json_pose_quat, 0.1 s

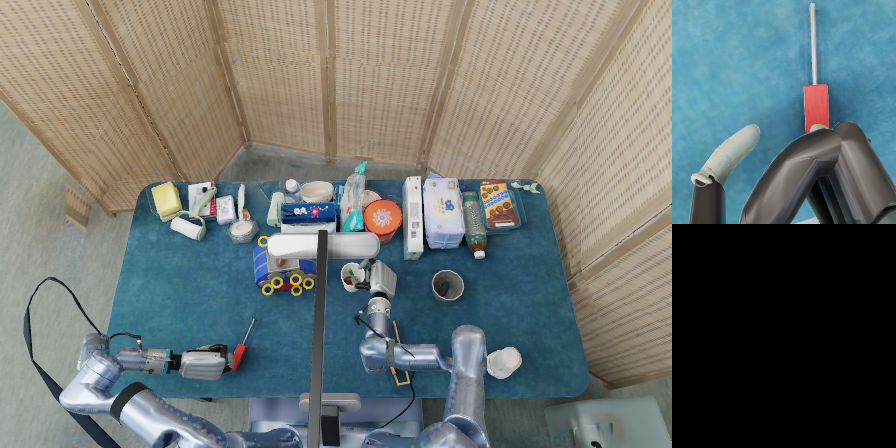R 466 -60 112, 43 75 -50, 87 -50 -1, 25, tips -8 93 117, -23 121 144, -32 79 99, -43 85 79, -59 88 69. L 241 307 79, 40 -9 -91, -38 -92 -8, 38, tips 15 91 123, 34 129 144, 27 81 76, 46 85 70, 60 86 57. Camera 16 -24 1303, 45 2 -89, 3 -100 -1
{"right": {"position": [0.466, -0.060, 0.112], "rotation": [0.255, -0.751, -0.430, -0.432], "gripper": 0.025, "thumb": [-0.008, 0.093, 0.117], "index": [-0.023, 0.121, 0.144], "middle": [-0.032, 0.079, 0.099], "ring": [-0.043, 0.085, 0.079], "little": [-0.059, 0.088, 0.069]}, "left": {"position": [0.241, 0.307, 0.079], "rotation": [0.002, 0.958, -0.199, 0.208], "gripper": 0.038, "thumb": [0.015, 0.091, 0.123], "index": [0.034, 0.129, 0.144], "middle": [0.027, 0.081, 0.076], "ring": [0.046, 0.085, 0.070], "little": [0.060, 0.086, 0.057]}}

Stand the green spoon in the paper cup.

{"right": {"position": [0.466, -0.060, 0.111], "gripper": 0.035, "index": [-0.023, 0.122, 0.145]}, "left": {"rotation": [0.001, 0.958, -0.200, 0.208], "gripper": 0.045, "index": [0.034, 0.128, 0.144]}}
